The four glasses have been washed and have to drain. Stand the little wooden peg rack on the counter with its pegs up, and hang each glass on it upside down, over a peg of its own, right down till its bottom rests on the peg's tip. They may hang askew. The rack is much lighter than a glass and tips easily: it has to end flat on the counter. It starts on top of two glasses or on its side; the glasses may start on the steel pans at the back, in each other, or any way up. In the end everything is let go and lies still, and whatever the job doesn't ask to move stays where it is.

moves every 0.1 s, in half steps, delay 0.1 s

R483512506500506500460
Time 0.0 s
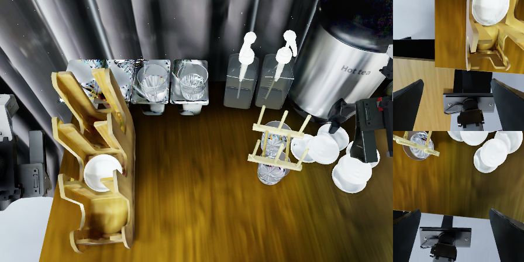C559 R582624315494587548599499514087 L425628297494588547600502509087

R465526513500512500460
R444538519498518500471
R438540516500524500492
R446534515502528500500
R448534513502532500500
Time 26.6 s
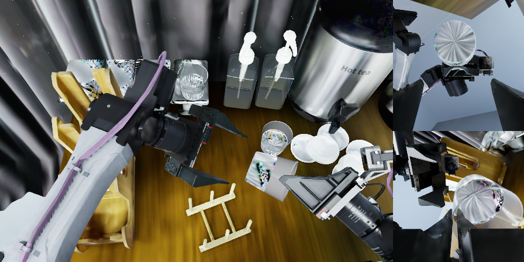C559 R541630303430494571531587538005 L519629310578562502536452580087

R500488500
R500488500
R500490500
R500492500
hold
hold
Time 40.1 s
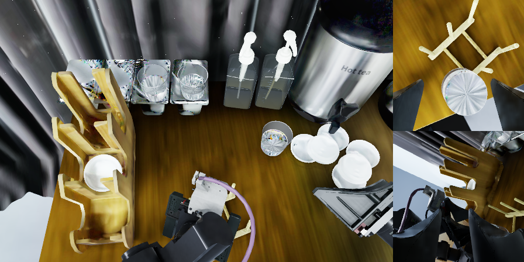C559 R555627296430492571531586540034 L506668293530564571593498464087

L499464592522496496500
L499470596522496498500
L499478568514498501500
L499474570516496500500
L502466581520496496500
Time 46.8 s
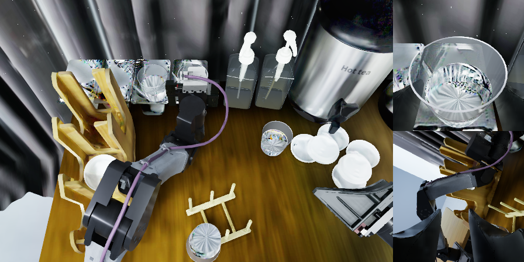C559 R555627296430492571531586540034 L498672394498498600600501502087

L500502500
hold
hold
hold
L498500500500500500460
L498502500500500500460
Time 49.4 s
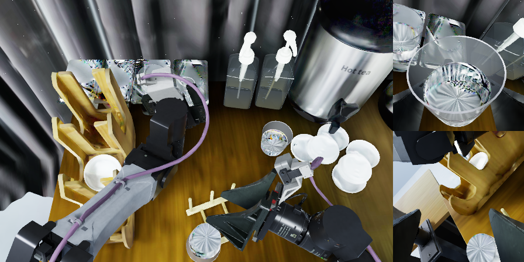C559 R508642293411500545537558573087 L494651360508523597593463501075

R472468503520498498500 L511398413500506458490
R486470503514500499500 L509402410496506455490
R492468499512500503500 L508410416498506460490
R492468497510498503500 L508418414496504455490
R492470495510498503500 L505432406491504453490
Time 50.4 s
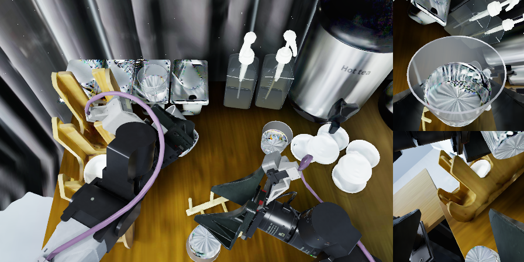C559 R505638294411497545537551578087 L492640329522540589566427517075

L494480421481494448490
L489480425481492448490
L491480431483492452490
L495480449488494463490
L498482456489494467490
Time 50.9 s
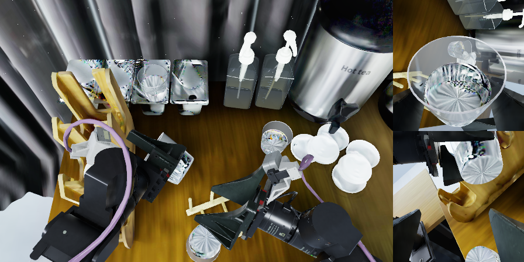C559 R505638294411496545537551578087 L490641316528548583546417533075

L496484459491494471490
L494486459491494473490
L495482465494494475490
L497482474498496480490
L496486476498496484490
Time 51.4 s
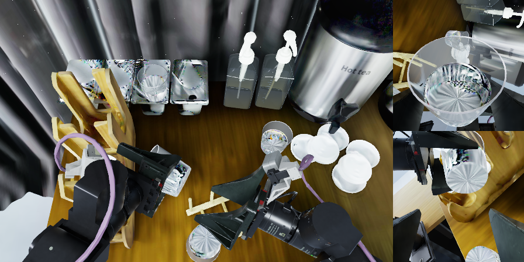C559 R505638294411496545537551578087 L489642310531552579532416543075

L497486474498498484490
L497486474498498484490
L497486474500498484490
L496486478501498488490
L498486482503498490490
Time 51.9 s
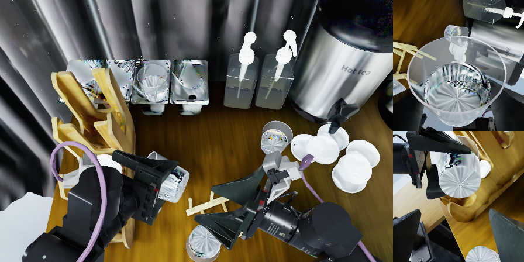C559 R505638294411496545537551578087 L488642307533554577526416548075

L499484488505498492490
L499484490505500494490
L499484490505500494490
L499484490504500496490
L499488492504500496490
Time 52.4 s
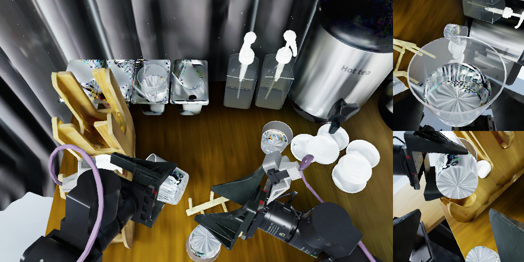C559 R505638294411496545537551578087 L488642306534554577523416548075

L501492494
hold
hold
hold
R483498506
R468496515
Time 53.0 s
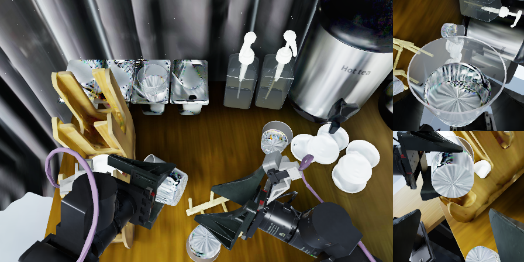C559 R505637294410496544537551578087 L488641305534552578522415547075

R443496525502500502500
R432500534
R428502537
R432502538
R447500533
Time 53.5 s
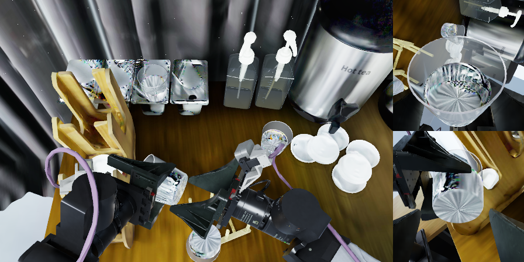C559 R492636298409495542534551579087 L488641305534552578522415547075

R459502526
R478504518
R487504511
R493506505
R496508504
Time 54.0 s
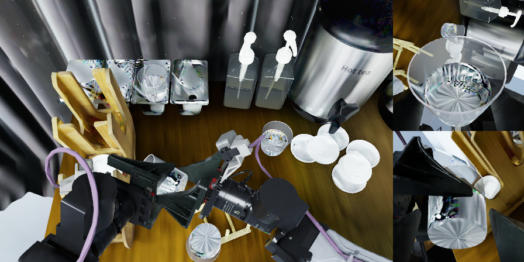C559 R486635302410495543535551579087 L488641305534552578522415547075

R496508504
R496508504
R496508504500500498460
R498506502500500500460
R500502500500500500460
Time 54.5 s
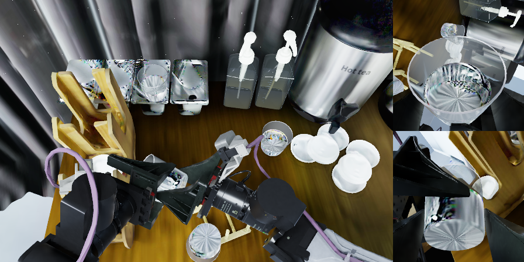C559 R486636302410495544536550578072 L487640305534552578522415547075

R500502500500498500460
R500502498500498500460
L500502500500500500514
L502502500500502500513
L502502500500502500511
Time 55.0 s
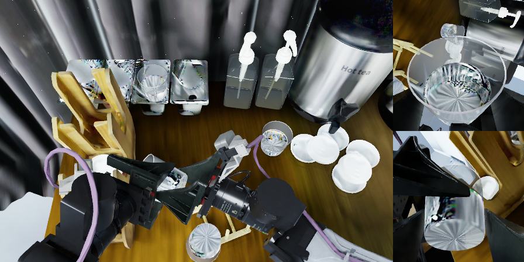C559 R485636302410495544536550578072 L487640305534551579521414547081

L500508498
L500508498
L500508498
L492498483
L485488466
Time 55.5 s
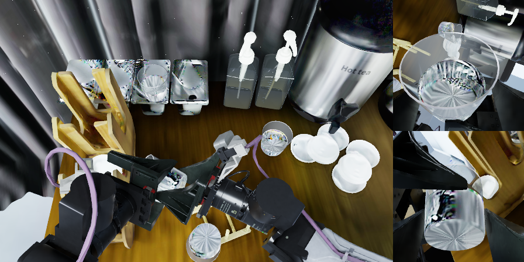C559 R485636302410496544536550578072 L488640305535551578521414547087

L477468449
L472452441
L478450458506500499500
R510498505499500492490 L481444464508500499500
R515500508500496484490 L483448464506500499500
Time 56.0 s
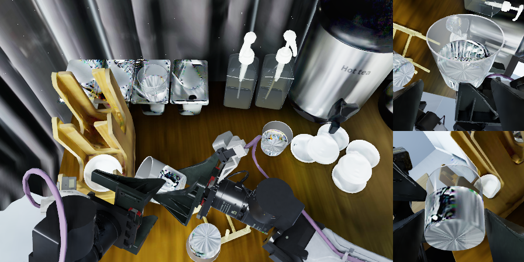C559 R485638302410498543536551578072 L483636293535553577522415549087

R523490512501492474490 L488458477506500499500
R526462517507486473490 L493466493506498499500
R527440515513480473490 L496474500506498499500
R527438513515476471490 L498482502
R525446511515474469490 L498482502
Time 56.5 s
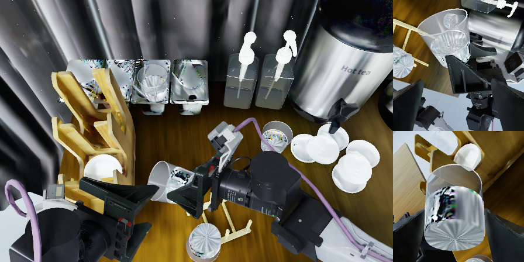C559 R493644305411529537546546576072 L481632290535552578522415548087

R525454511515474467490 L498482502
R523462516513474467490 L498484502
R522476520512474463490 L498490502
R524484522510474463490 L498496502
R524484524510474463490
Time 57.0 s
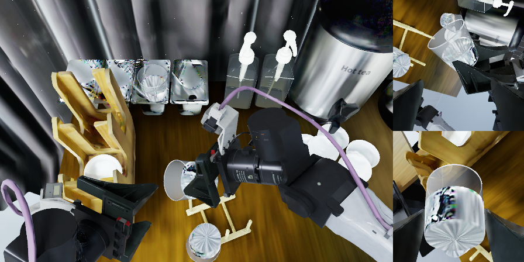C559 R500641306419552525548535581072 L481630290536551579521414546087

R524488526510474465490
R523494528512474463490
R525508529510476463490
R529520531510476461490
R533528533508478459490
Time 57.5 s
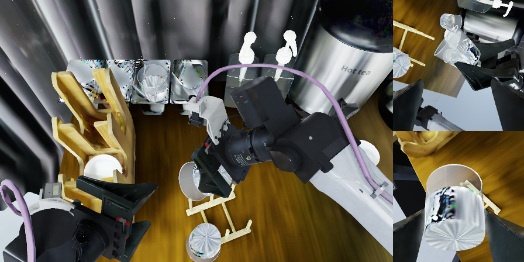C559 R506643308435575513543523587072 L481630290535551579521414546087

R535532534506478456490
R537532534506480456490
R537532534507480454490
R537534532505480454490
R535534530504480456490
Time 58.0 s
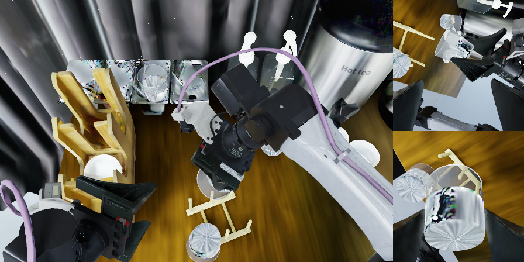C559 R514650312459591504538512592072 L481630290535550579521414546087

R526526523505484468490
R522520518505486472490
R519514512503486474490
R517516508501488474490
R513518507498488476490
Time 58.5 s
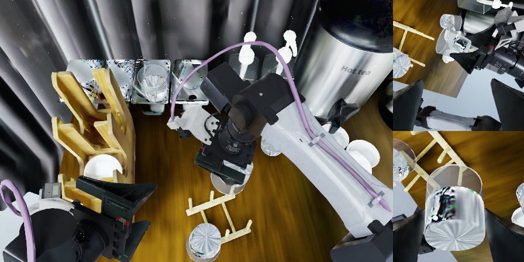C559 R519655316478598503532504595072 L481630290535550579521414546087

R510514503500490482490
R510512505500492484490
R512512503500492482490
R512516503498490480490
R510514501498492482490
